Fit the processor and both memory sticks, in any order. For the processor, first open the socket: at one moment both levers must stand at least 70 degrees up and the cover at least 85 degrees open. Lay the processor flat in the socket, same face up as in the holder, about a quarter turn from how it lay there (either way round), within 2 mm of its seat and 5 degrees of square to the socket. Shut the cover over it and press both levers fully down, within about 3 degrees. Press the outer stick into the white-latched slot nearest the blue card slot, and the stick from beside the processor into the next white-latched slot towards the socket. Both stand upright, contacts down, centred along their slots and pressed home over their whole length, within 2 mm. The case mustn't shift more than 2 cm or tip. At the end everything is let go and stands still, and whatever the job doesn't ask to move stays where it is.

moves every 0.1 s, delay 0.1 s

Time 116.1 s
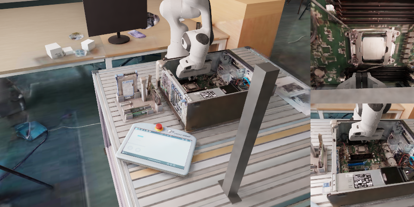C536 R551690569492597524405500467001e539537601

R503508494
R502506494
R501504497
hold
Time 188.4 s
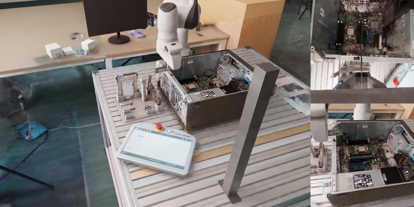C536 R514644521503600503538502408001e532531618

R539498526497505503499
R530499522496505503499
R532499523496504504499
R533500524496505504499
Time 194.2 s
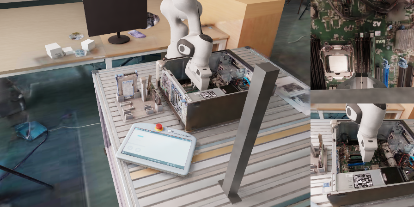C536 R550687541487599497533502406001e527542595

R506501501
R507501501501500498499
R507501501
R507501501
R507501501
R507501501
R506501501
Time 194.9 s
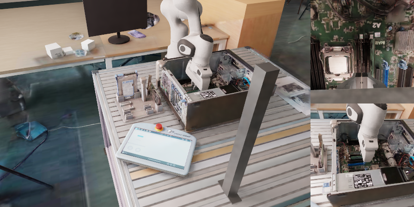C536 R551687541487599497533502405001e527542594

R506501501
R502501501
hold
hold
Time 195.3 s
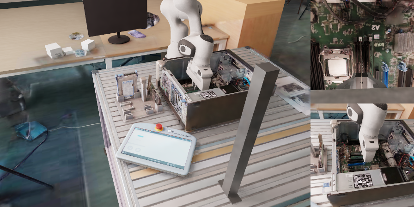C536 R552688541489599498532502405001e527542594

hold
hold
hold
hold
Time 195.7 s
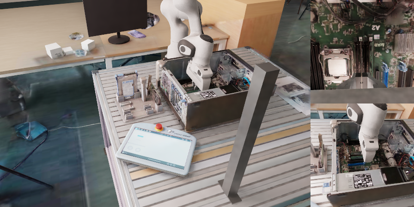C536 R552688541489599498533502405001e527542594

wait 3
R501501501500500499499
R500501501501500498499
R499502501501500496499
R499503501501500495499
R499503500501500495499
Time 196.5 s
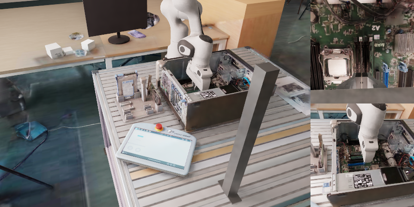C536 R552688541491600499533502406001e526543594

R498503501501500495499
R498503500501500495499
R498503500501500495499
R498503500501500496499
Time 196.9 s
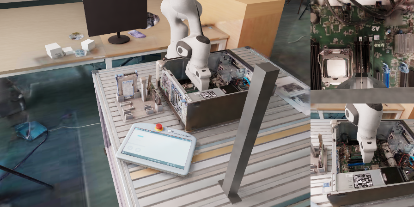C536 R552689540495600501533502406001e524544593

R497503500501501496499
R497504500501501497499
R497505500
R497506500
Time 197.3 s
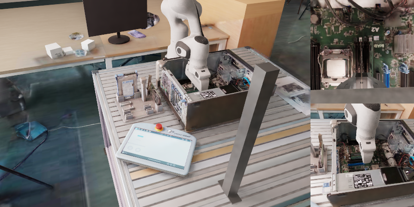C536 R552689540498600502533502406001e522544593

R497507500
R497506500
R497506500
R497506500
R497506500
R497505500
R497505500
R496505500
R496505500
R496505500
R496505500
R496505500
R496505500
R496505500
R497501501499501501499
R498497501498501503499
R498496501498501504499
R498496502498501505499
R498496501498501504499
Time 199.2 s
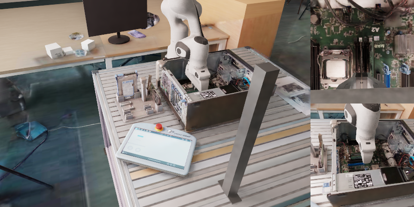C536 R552689541499600502533502406001e522545592

R498497501498501503499
R498497501498501503499
R498497501498501503499
R498497501498501503499
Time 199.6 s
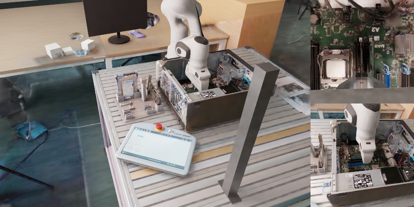C536 R552689541498600502533502406001e522544592

R498497501
R498497501
R498497501
R498497501
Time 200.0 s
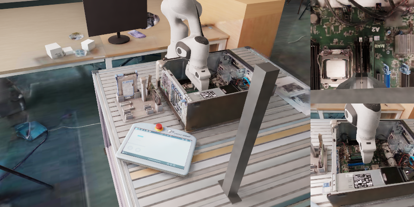C536 R552689541497600501533502406001e522544592

R498497501
R498497501
R498497501
R498497501
R498497501
R498497501
R498496501498501503499
R498495501498501504499
R498495502498501505499
R498494502498501506499
R498495502498501505499
R498495502498501504499
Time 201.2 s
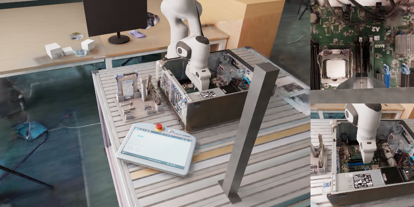C536 R552689541496600501533502406001e523544593

R498496502498502503499
R498496502499502503499
R498496502499502503499
R498496502499501503499
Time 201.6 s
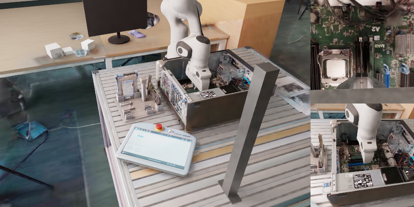C536 R552689541495600500533502406001e524544593

R498496502499501503499
R498496502499501503499
R498496502499501503499
R498496502499501503499
R498496502499501503499
R498496502499501503499
R498496502499501503499
R498496502499501503499
R498496502499501503499
R498496502498501504499
R499495502498501505499
R499495502498501505499
R499495502498501506499
R499495502498502505499
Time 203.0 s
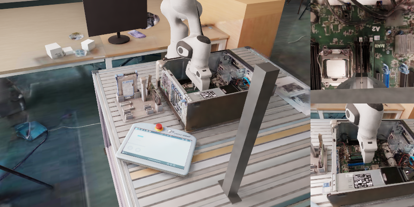C536 R552689541494600500534502406001e525544593

R499496502499502504499
R499496502499502503499
R499497502499501503499
R499497501499501503499
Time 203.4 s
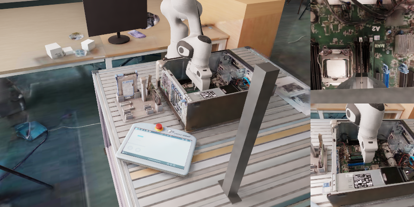C536 R552689541493600499533502406001e525543593

R499497501499501503499
R499497501499501503499
R499497501499501503499
R499497501499501503499
R499497501499501503499
R499497501499501503499
R499497502499501503499
R499497502499501503499
R499497501499501503499
R499497501499501503499
R499497502499502502499
R498498502500503501499
R498499502500503500499
R498500502500504499499
R497500502501504498499
R497501502501503497499
R497501502501502497499
R497501501501501497499
R497501501
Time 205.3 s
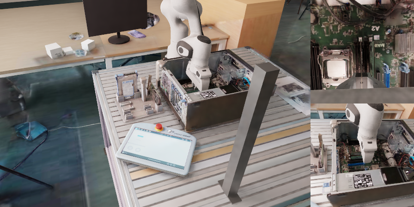C536 R552689541494600500532502405001e525543593

R497500501
R497500501
R497500501
R498500500
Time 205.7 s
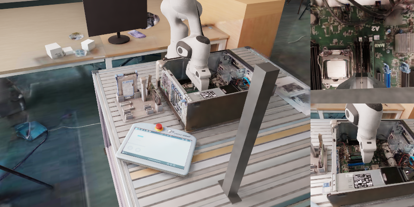C536 R552689541495600501531502405001e524544593

R498499500
R498499500
R498499500
R498499500
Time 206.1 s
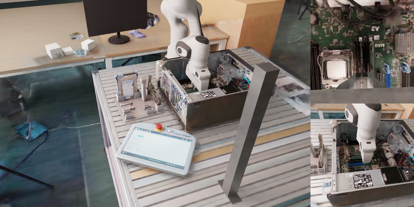C536 R552689541496600501531502405001e524544593

R498499500
R498499500
R498499500
R498499500
R498499500
R498499500
R498499500499499501499
R498499500
R498499499
R498499499
R498499499
R498499499500498500499
R498499499
R498500500
R498500500
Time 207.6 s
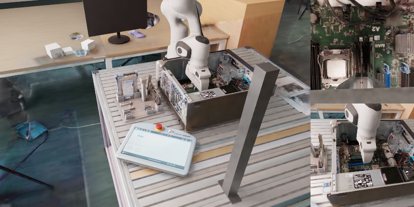C536 R552689541496600500533502406001e524544593

R498500500
hold
hold
hold
hold
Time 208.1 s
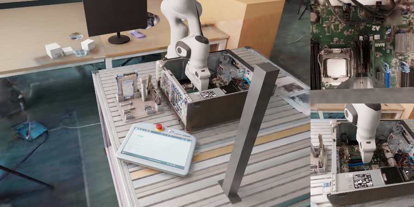C536 R551689541496600500533502406001e523544593

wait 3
R502500501
R502501501
R502501501501501498499
R502502501
R501503500501500497499
R501503500
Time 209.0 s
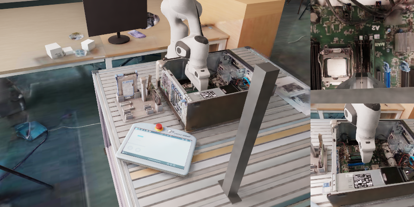C536 R551689541497600501532502405001e523544593

R502504500
R502505500
R503506501
R503507501
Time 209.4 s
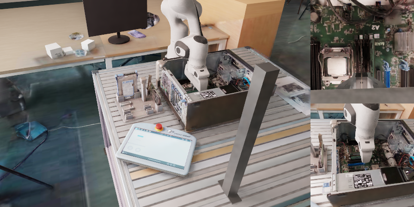C536 R551689541498600501533501405001e523544593

R503508501
R503508501
R503508501
R503508500
R502507500
R502507500
R501506500
R501505500
R500505500
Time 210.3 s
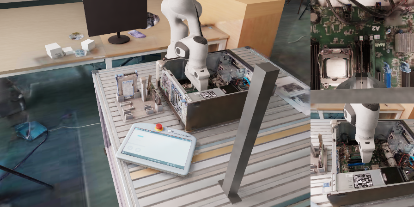C536 R551689541499600501533501406001e522544592

R500505500
R500505500
R500505500
R500505500
R500505500
R500505500
R500505500
R501506500501500499499
R501506500
R501507499501500498499
R501507499
R501507499
R501507500
R501507500
R501507500
R501507500
R501507500
R501507500
R501507500
R501507500
R501507499
R501507500
R501507500
R501507500
R501506500502500498514
R501505500502500498508
R501504499502500498507
R501501496
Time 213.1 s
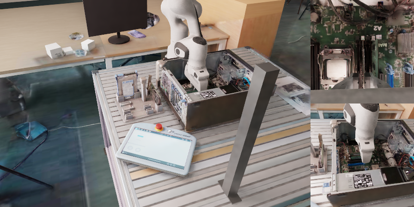C536 R551691542500600502533502406010e521545592

R501498494
R501497495
R501496495
R501496496
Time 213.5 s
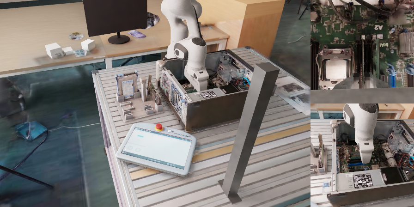C536 R551691542501600503533502406008e520546591

R501496496
R501497496
R501497496
R500497496
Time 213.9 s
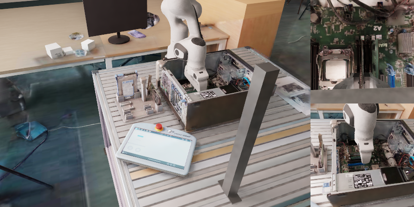C536 R551691541502600503533502405008e520546591

R500498496
R500498497
R500498497
R500498497
R500498497
R500498497
R500498497
R500498497
R500490497
R500483497
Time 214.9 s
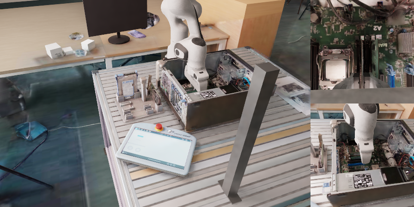C536 R551691541501600503533503406008e520545592

R500473497
R500466498
R499456499
R497449502
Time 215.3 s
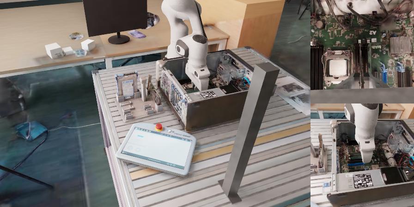C536 R553685539503600503533502405006e521542596

R490451507499500503532
R483458513500500505532
R477467514501500506540
R474473512501500506540
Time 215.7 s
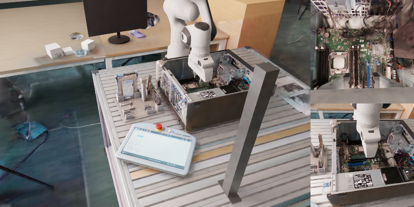C536 R554668534504600499533498406042e527535609

R477485513501500505531
R481495515502500504510
R485504517503501504500
R487508518503501503500
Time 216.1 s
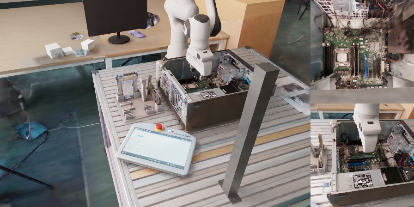C536 R551661532502600498534497406078e536531617

R488510517503501502500
R489510517503501501500
R491508514
R494504509
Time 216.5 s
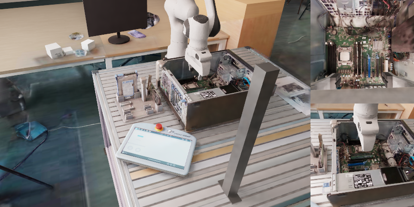C536 R549662535501600500534500406078e536531618

R498501503
hold
R501499499
R501499499
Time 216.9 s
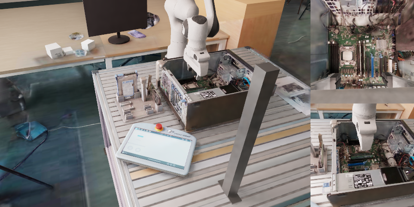C536 R548663537500600501533501406078e537531618

hold
hold
hold
hold
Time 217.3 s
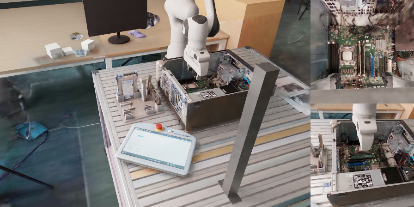C536 R548663537500600501533501406078e537531618

R506514503497500502460
R510526507494500504460
R511529508494501503467
R514536509495502499473
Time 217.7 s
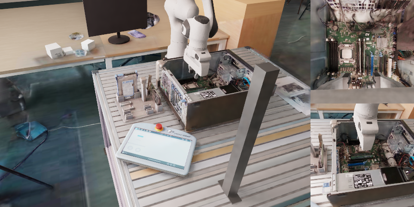C536 R548665537494600496535499406031e536531617

R514536506497502497492
R511532503498503497492
R509529501499503497506
R507525498499503497500
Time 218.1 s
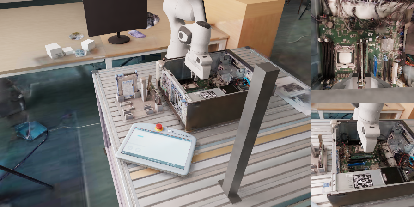C536 R550673541493599492536495407012e529534610

R505522496499503497500
R504520495500503498500
R503516495500503498500
R503515495
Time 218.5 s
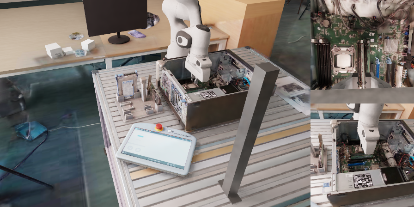C536 R551677541494599491536494407012e526536605

R503516495
R502517495
R502517495
R502515495
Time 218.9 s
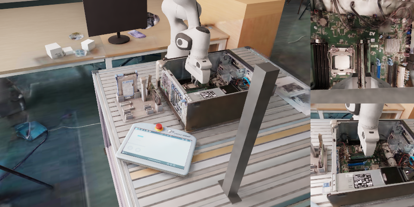C536 R551680541495599491535493407012e525538602

R502512495
R501510495
R501508496
R501508496
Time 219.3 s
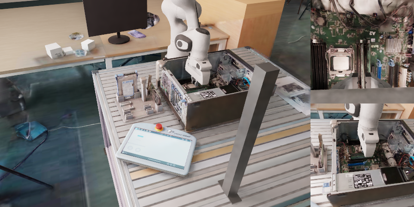C536 R551681541495599491535493407012e524539601

R501508496
R501507497
R501506497
R500503498
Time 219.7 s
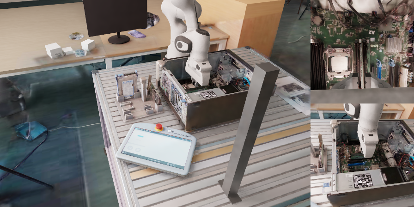C536 R552682540495599491534493406012e523540599

hold
hold
hold
hold
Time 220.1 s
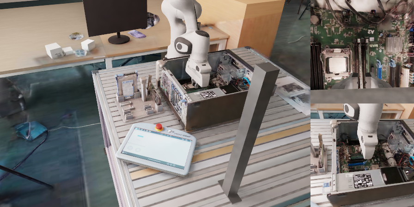C536 R552683540496600491533493406012e522541598

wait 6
R500501501
R500504501
R499504501
R499506500
R500507500
R500507500
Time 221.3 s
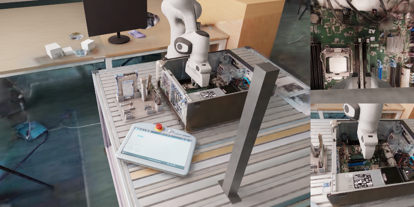C536 R551684540495599491534493406012e523541598

R501507500
R501507500
R501507501
R501507502
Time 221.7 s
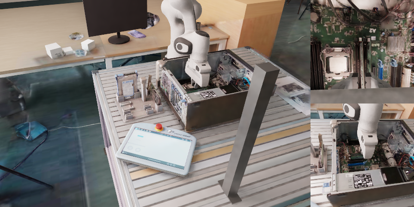C536 R551684540495599490534493406012e523541597

R501507503
R501507503
R501506502
R501506502
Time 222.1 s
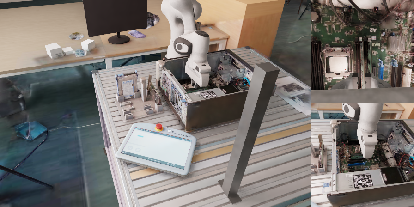C536 R551684541495599490534493406012e523541597

R501506502
R501506502
R501505502
R501504501
R501502500
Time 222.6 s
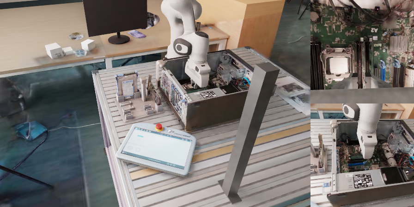C536 R551685541495599491533493406012e523542596

R501502499
R501502500
R501502500
R501502500
R501502500
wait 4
R501500500
R501498500501500499500
R501498500
R501497500
R501497500
